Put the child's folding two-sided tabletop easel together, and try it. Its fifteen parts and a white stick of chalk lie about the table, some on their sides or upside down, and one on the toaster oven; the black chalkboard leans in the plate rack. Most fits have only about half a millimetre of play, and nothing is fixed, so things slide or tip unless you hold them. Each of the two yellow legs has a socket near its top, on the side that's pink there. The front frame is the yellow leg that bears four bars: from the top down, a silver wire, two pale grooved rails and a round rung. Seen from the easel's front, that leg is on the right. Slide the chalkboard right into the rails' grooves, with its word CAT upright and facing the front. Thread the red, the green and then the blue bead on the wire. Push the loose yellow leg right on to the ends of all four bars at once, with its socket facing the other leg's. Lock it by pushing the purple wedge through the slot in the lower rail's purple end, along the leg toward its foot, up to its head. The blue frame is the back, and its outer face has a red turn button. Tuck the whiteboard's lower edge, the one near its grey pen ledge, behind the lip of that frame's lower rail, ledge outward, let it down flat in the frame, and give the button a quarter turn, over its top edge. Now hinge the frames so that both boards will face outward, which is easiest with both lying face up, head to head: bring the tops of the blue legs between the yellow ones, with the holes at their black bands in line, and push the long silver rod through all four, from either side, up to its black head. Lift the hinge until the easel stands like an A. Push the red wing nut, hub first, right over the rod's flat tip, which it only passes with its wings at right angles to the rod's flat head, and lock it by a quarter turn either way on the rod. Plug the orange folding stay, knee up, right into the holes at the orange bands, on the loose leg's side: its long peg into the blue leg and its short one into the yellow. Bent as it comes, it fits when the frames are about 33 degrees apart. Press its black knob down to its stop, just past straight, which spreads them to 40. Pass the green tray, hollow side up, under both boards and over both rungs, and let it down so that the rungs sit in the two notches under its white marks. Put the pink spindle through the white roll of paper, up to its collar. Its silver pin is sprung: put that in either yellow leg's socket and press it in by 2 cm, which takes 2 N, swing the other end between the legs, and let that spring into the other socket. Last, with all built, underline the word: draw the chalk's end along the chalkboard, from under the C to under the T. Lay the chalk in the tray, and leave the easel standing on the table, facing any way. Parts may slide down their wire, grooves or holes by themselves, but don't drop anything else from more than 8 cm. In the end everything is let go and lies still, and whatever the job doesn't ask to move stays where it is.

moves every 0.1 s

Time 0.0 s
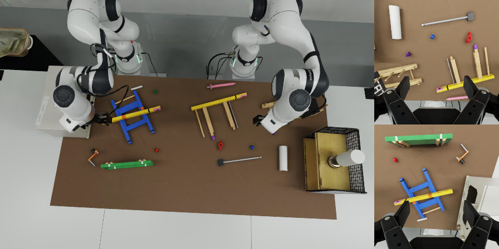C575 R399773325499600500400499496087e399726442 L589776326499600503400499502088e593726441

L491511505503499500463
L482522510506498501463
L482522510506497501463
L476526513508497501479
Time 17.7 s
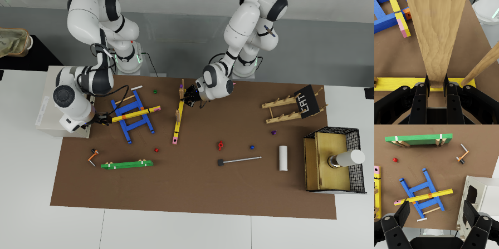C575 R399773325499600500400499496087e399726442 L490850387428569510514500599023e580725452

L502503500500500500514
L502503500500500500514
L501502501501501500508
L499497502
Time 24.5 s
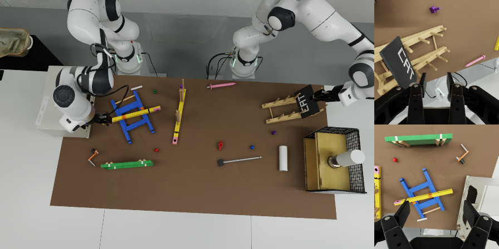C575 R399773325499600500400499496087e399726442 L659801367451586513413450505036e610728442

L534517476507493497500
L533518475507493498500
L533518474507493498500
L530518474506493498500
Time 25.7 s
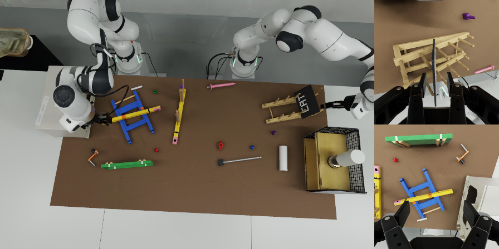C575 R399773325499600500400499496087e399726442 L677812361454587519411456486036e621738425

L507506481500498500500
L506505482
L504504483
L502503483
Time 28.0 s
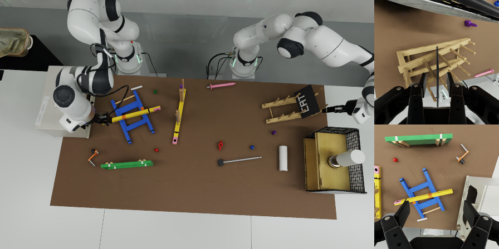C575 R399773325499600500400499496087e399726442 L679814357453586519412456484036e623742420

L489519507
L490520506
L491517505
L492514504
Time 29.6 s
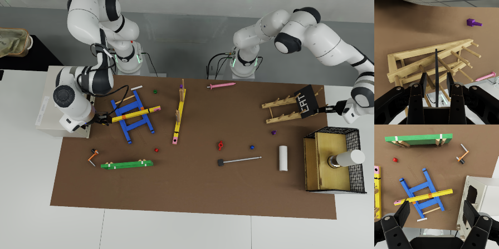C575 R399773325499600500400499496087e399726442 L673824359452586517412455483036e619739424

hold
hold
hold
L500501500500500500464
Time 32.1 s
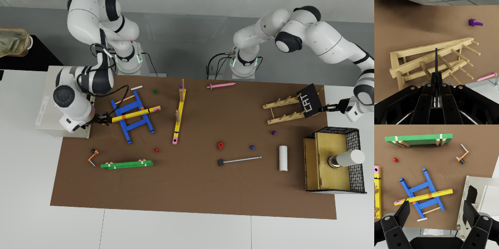C575 R399773325499600500400499496087e399726442 L677820360454587516412456482005e620738425

L517455503
L516455503502502502495
L513455502503502502495
L511455500503503501495
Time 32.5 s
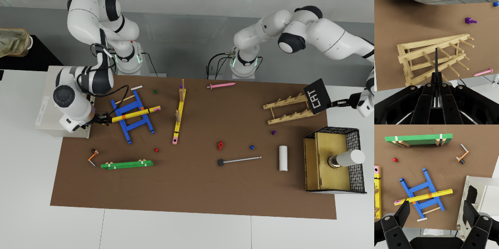C575 R399773325499600500400499496087e399726442 L682809362454587515412456482005e623739425

L489452495504503498495
L468449491505503495495
L449445490507502492495
L437442491507501490495
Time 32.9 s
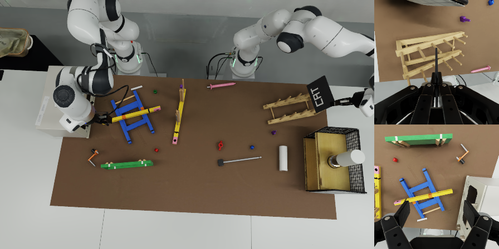C575 R399773325499600500400499496087e399726442 L677795359460589519409463482005e620738426

L430441496507500488495
L428443502506499487495
L427448508506498485495
L426452512505498484495
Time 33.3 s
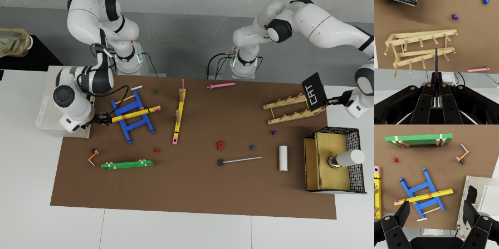C575 R399773325499600500400499496087e399726442 L659779356475594524404480480005e609731432

L432460515503497484495
L439468516502497484495
L446474516501497485495
L450478513499497484495
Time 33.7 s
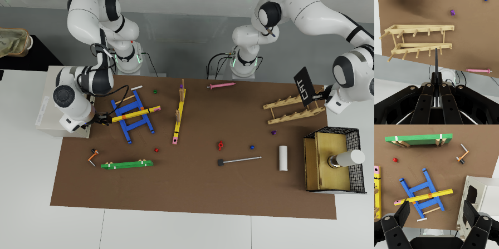C575 R399773325499600500400499496087e399726442 L642768357492596526403498478005e602726443

L452481511497497482495
L459485510496497484495
L459485509494497483495
L458485508492496481495
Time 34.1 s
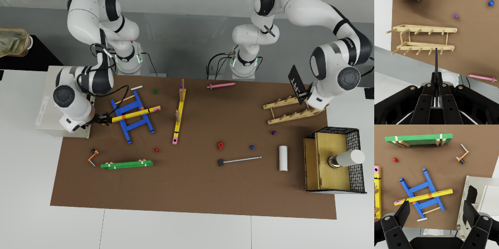C575 R399773325499600500400499496087e399726442 L630762358510597522405516475005e597724452

L468490508493497486495
L466490507491498485495
L466490505489498484495
L461489503486498482495
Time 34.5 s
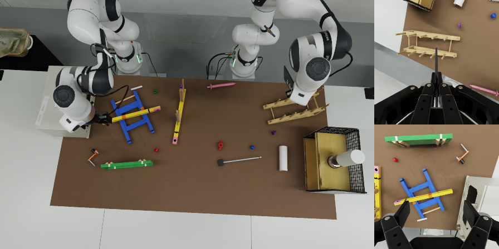C575 R399773325499600500400499496087e399726442 L620758357527595513409530470005e595723461

L456488501484498481495
L455489500482499482495
L455490499480500483495
L456491498479501486495
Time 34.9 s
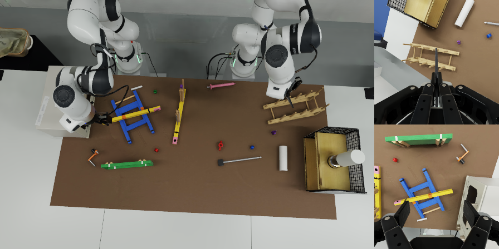C575 R399773325499600500400499496087e399726442 L606754354546589496416541464005e592723469

L457492498478501487495
L470495501484501492495
L470496501484502493495
L468496499483503494495
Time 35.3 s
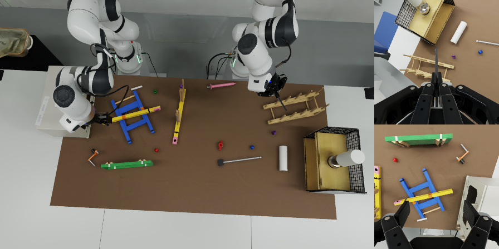C575 R399773325499600500400499496087e399726442 L595751351555581478420543458005e591723476

L471497499485502495495
L466498501484503496495
L462497500483504496495
L465497501484504497495
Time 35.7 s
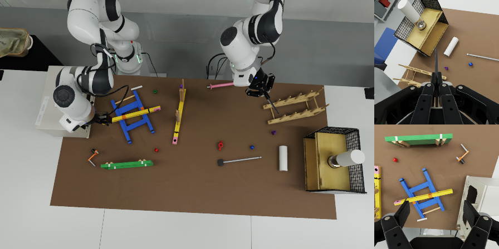C575 R399773325499600500400499496087e399726442 L583750349558573463420540455005e590724481

L462498502484505498495
L461498503483506499495
L462498503484506499495
L460500506484507500495
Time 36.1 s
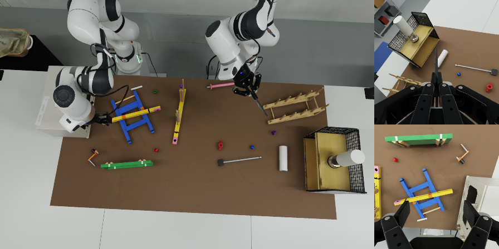C575 R399773325499600500400499496087e399726442 L570749348556564447418535455005e590725486

L459500507485508501495
L458501508485508501495
L458501510485508502495
L457502511486508503495
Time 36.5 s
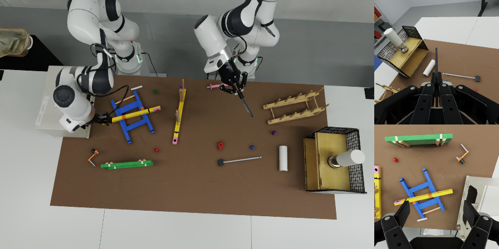C575 R399773325499600500400499496087e399726442 L555749348550555433414529459005e590727490

L457503512486509504495
L470502510490506503495
L471503512490507504495
L469504513490508505495
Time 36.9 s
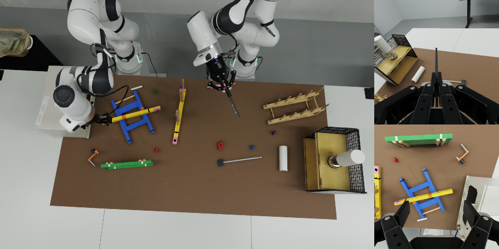C575 R399773325499600500400499496087e399726442 L545750350544548424410524463005e590728493

L463505515489509505495
L473504514492506504495
L472504516492507504495
L469505517492508505495
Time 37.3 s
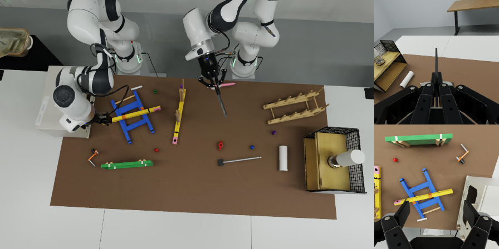C575 R399773325499600500400499496087e399726442 L533752353535542416406519471005e591729496

L464506519492509506495
L474505516494507505495
L474506518494507506495
L472506520494508506495
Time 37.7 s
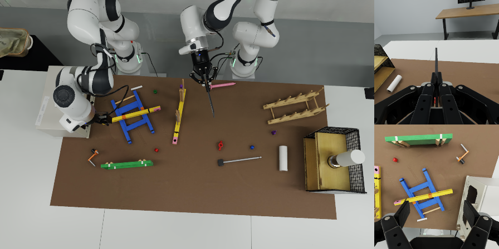C575 R399773325499600500400499496087e399726442 L522754357525538411403515479005e591730499

L467508523493510507495
L476506520495507506495
L477507521495507506495
L475508523496508506495
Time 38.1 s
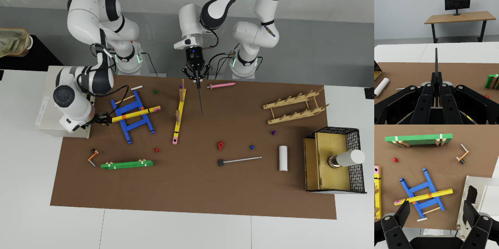C575 R399773325499600500400499496087e399726442 L511758363513533407401511490005e592731501

L470510526495510507495
L478507521496507506495
L479508523497507506495
L479507523497508506495
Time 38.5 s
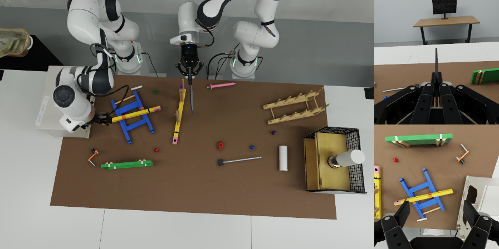C575 R399773325499600500400499496087e399726442 L501762369502531405400508500005e593732503

L478507524497508506495
L481506522497507506495
L489503516498504506495
L492501513498503505495
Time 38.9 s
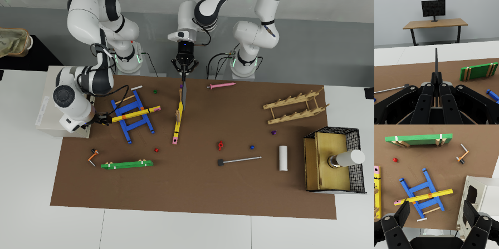C575 R399773325499600500400499496087e399726442 L495765375494529404400505508005e593733505

L493500511499503505495
L493500511499503505495
L494499510499502505495
L495499510499501505495
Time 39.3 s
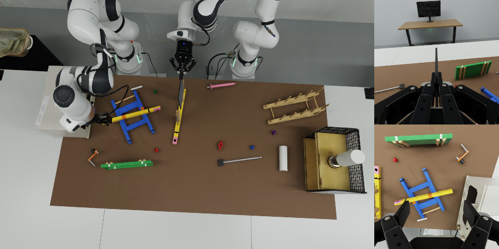C575 R399773325499600500400499496087e399726442 L491766377489528405401504512005e593733505

L496498509499501505495
L496498509499501505495
L496498508499501505495
L498497507499501504495
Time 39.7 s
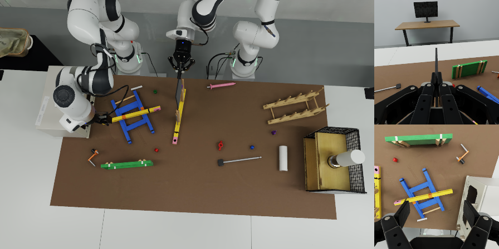C575 R399773325499600500400499496087e399726442 L489768379487527405401503515005e593733506

L500495505499500504495
L502494504499499504495
L503494503499499504495
L503494503499499504495
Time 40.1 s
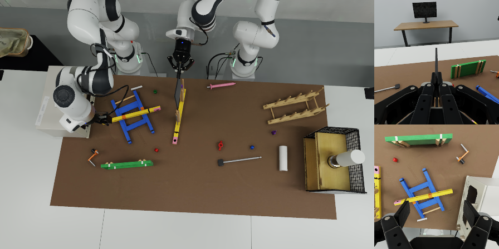C575 R399773325499600500400499496087e399726442 L488768380486527405401503515005e593734506

L504494502499499504495
L504495502500499503495
L503496502
L503498501
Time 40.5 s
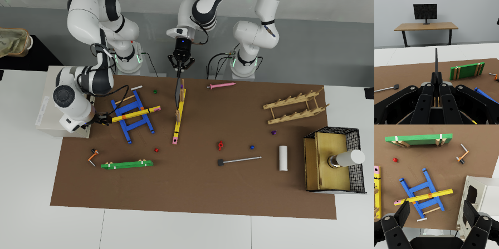C575 R399773325499600500400499496087e399726442 L489766380486526404401501515005e594734507

L502500500
L502501499
L501501499
hold
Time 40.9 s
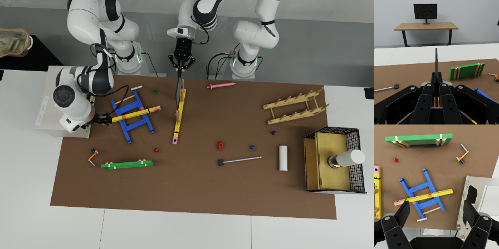C575 R399773325499600500400499496087e399726442 L489766380486526404401500515005e595734507

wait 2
L500510499
L500518499500500500495
L500518499
L498519499
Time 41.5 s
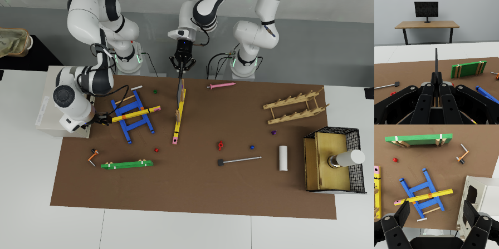C575 R399773325499600500400499496087e399726442 L491770380487527405401500514005e595734507

L496517499
L496516499
L495512498
L495511498
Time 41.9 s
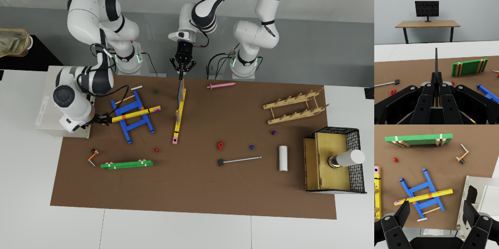C575 R399773325499600500400499496087e399726442 L491774381487527405401500513005e594734507

L495510497
L495511497
L495511497
L495511497
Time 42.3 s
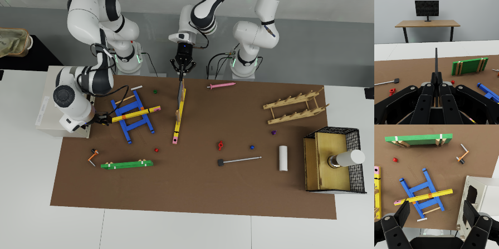C575 R399773325499600500400499496087e399726442 L491776381487527405401500513005e593734507

L495509497
L495506497
L495503497
L495502497
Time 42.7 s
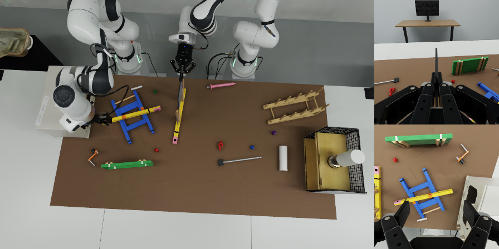C575 R399773325499600500400499496087e399726442 L491778381487527405401500514005e592734507

L495502497
L496501497
L497500498
L498499499
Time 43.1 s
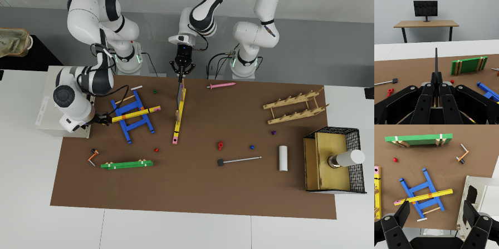C575 R399773325499600500400499496087e399726442 L490779380486526405401500515005e591735507

L498498500
L498497501
L499497501
L499498500
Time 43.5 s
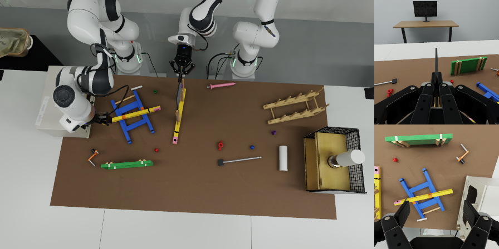C575 R399773325499600500400499496087e399726442 L490779380486526405401500515005e591735507

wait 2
L501501500
L501504500
L501506500
L502508500
L502509500
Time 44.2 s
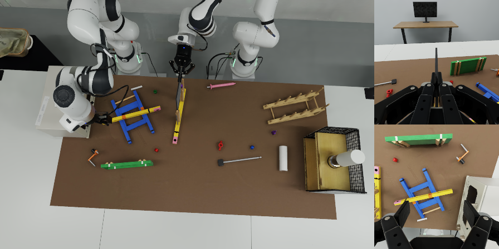C575 R399773325499600500400499496087e399726442 L489779380485525404401500515005e590735508

L502510500
L503510500
L503508499
L503508499
